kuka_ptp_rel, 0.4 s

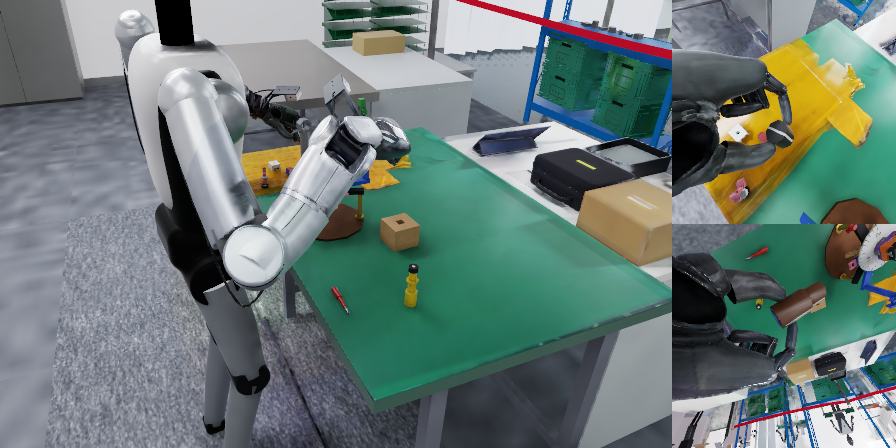R joints -7 -44 -11 -129 -21 39 38, 343 -287 347, 15 60 -79, 98 0 18, 28, tips 70 133 65, 40 134 143, 26 99 68, 2 107 72, -20 113 68. L joints -11 25 1 -86 -5 -27 19, 436 338 141, 22 -71 -67, -97 -26 -4, 29, tips 51 -125 90, 6 -131 147, -8 -97 68, -29 -99 69, -49 -97 67. Camera -161 -1176 768, 38 77 -51, 90 -44 0

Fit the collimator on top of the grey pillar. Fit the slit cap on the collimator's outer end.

R: PTP_REL {A1 -8.28, A2 -10.67, A3 22.18, A4 -2.41, A5 -2.33, A6 -21.71, A7 0.43}
R: GRIP(0.0)
L: PTP_REL {A1 0.54, A2 -2.44, A3 2.73, A4 -2.97, A5 7.77, A6 -2.34, A7 7.76}
L: GRIP(0.0)
